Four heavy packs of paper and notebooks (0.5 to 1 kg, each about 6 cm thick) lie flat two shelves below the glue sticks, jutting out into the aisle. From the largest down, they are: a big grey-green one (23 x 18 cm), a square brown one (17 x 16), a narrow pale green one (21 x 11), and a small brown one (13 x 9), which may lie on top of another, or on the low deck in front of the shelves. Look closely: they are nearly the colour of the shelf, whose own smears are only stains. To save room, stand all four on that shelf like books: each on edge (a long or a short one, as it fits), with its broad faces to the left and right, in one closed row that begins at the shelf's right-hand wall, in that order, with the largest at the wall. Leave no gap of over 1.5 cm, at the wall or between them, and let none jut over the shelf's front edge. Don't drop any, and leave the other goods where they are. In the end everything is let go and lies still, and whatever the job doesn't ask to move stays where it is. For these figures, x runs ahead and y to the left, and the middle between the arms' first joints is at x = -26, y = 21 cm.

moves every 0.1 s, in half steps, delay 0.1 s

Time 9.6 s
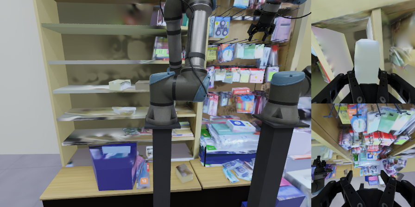C514 R666470529498588548600501503088 L548541563478498598480598498063

L515484479499500520490
L517484475499500524490
L517484475499500524490
L517486475499500524490
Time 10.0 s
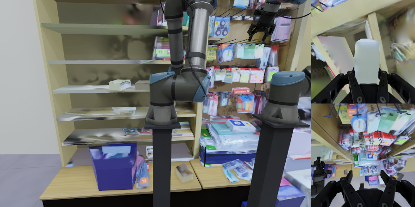C514 R666470529498588548600501503088 L551538559479496598467594497063

L517486473499500522490
L513490481499500516490
L513492479499500516490
L515492479499500516490
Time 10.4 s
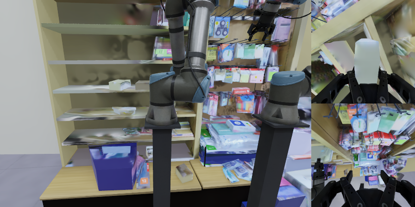C514 R666470529498588548600501503088 L554536555479494598455589496063

L517490471499500522490
L513490479499500518490
L515492477499500518490
L517492479499500518490
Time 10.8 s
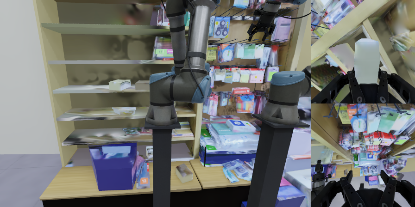C514 R666470529498588548600501503088 L556534551480492598445583496063

L519492473499500522490
L515492481499500516490
L515494479497500518490
L517492479497500520490
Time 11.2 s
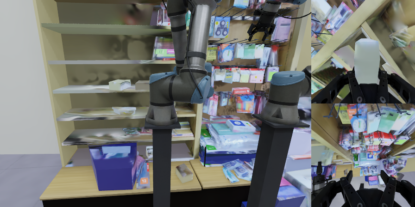C514 R666470529498588548600501503088 L559532547481490598436576495063

L521492475497500526490
L523492477499500526490
L525494477499502528490
L521494483499502524490
